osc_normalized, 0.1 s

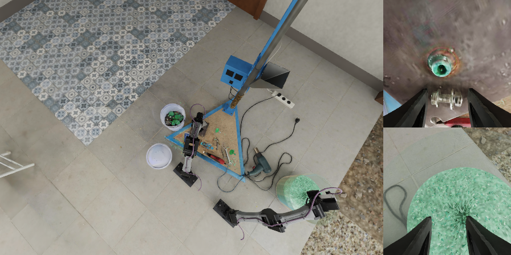R 503 -533 263, 57 -34 -74, -51 -86 0, 36. L 361 418 30, 1 1 -100, -21 -98 -1, 42. Camera 79 228 1362, 19 17 -97, 66 -75 0

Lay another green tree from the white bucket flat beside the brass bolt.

[0.000, 0.000, 0.000, 0.000, 0.000, 0.000, 0.19, 0.002, 0.017, 0.105, 0.023, -0.029, 0.058, -0.63]
